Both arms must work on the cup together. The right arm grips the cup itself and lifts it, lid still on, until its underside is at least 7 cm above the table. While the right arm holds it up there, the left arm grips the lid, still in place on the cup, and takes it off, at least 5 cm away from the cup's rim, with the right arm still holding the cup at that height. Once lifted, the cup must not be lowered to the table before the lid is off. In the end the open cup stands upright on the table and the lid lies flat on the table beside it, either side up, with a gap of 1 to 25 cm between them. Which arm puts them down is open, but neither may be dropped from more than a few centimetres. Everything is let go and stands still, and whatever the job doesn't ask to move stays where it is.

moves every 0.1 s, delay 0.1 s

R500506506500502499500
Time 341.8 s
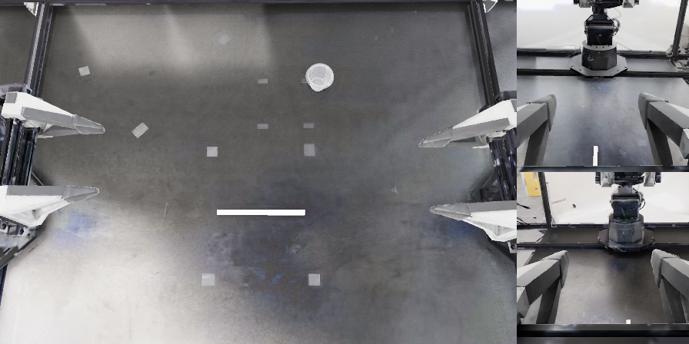C574 R539595274400494496496503600060 L459599280600501500500498400060

R500512512499503497500
R501524526499507495500
R501535537499511492500
R500546547500513489500
R500552551500514488500
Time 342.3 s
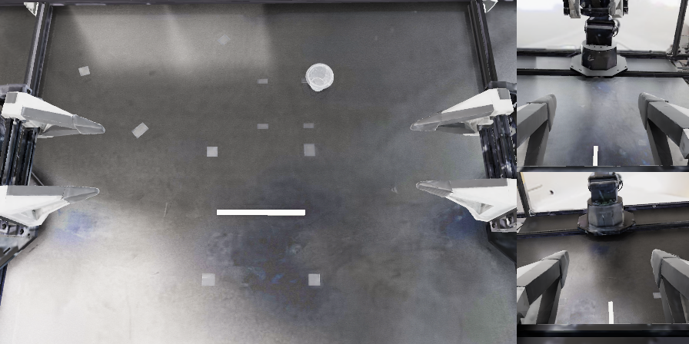C574 R539604284400501505506506600060 L459599280600501500500498400060

R499556554500515487500
R499556553498515487500
R497556552497515488500
R497556552496515489500
R495556551496516489500
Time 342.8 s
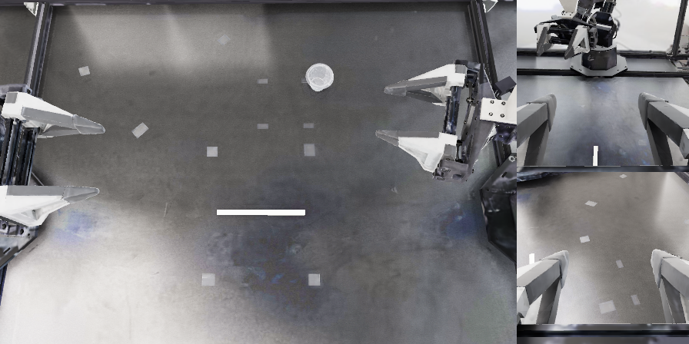C574 R539628307406521528529504596060 L459599280600501500500498400060

R492552551496517490500
R487545545498515492500
R485540540498514493500
R485530530499511495500
R484523521499508497500
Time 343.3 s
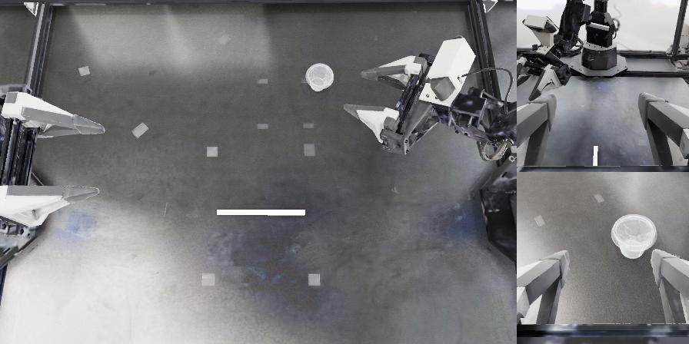C574 R536652327420539546550501586060 L459599280600501500500498400060

R486512511500504499500
R490504506
R493497502
R495494500
R496493499
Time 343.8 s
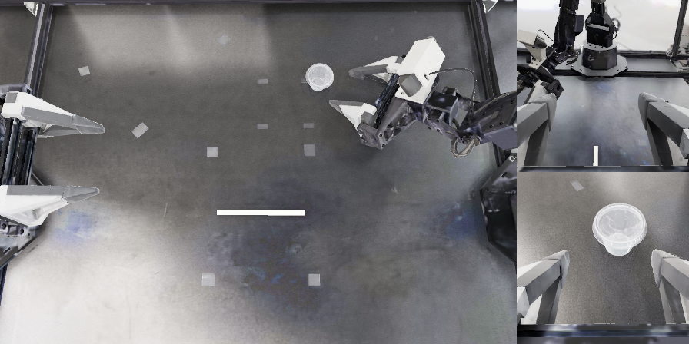C574 R533659332425543550555500583060 L459599280600501500500498400060

R497494499
R496492500
R497493499
R497493499
R496493499
R496492500
R497493499
R497493498
R496493499
R497493499
R497493499
R497493499
R496493499
R497493499
R497493499
R496493499
R496494499
R497494499
R497494499
R498494500
R497494499
R498494500
R495498503501500501500
R493500506500501501500
R489505512
R487509516500501500500
R487512516
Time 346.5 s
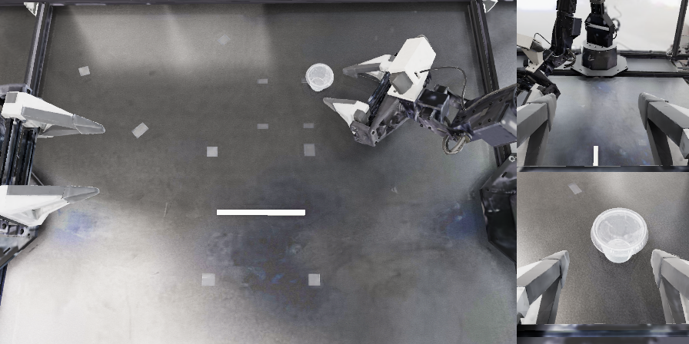C574 R530661334425543550555500583060 L459599280600501500500498400060

R489513516500502500500
R492513511
R494512508500502501500
R497508506
R499505504
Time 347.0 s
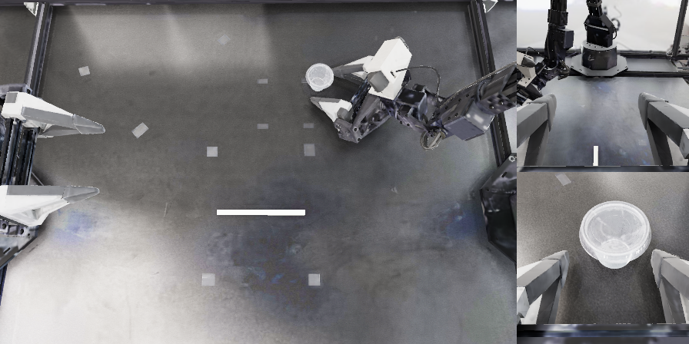C574 R526669338426545551557500582060 L459599280600501500500498400060

R499500502501501501494
R500500502500501500494
R501499501500501500492
R501499501500500500495
R502499500
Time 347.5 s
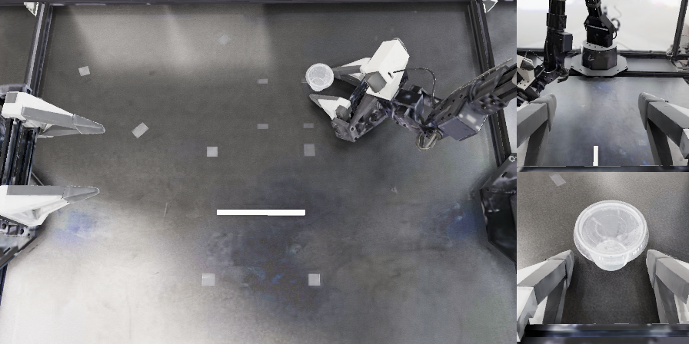C574 R526670339426543552557500582052 L459599280600501500500498400060

hold
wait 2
R501499500500500500494
R501500500500500499494
R501500500500501500488
R502499501500501500488
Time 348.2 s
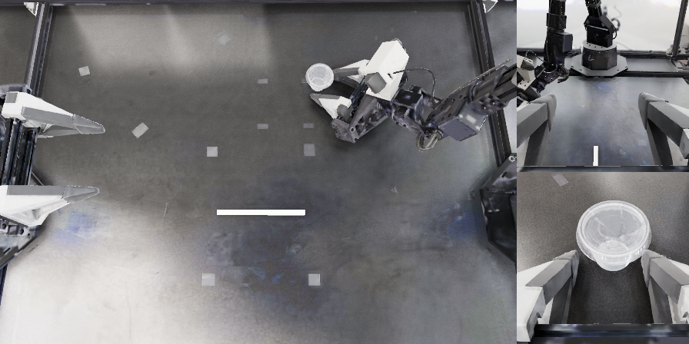C574 R525670338426543551557500582044 L459599280600501500500498400060

R501499500500501500488
R501499501500501500488
R501499500500500500488
R501499500500500500488
R501499500500500500494
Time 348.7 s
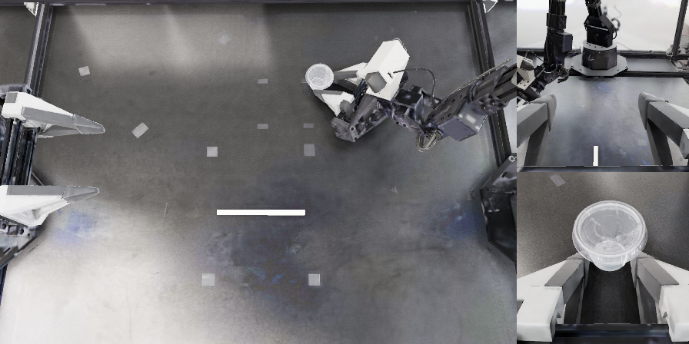C574 R526670339426543552558500582030 L459599280600501500500498400060

R501499500499500500494
R500490499500498500494
R499480498500497501504
R496465488501493502500
R494453479501490503500
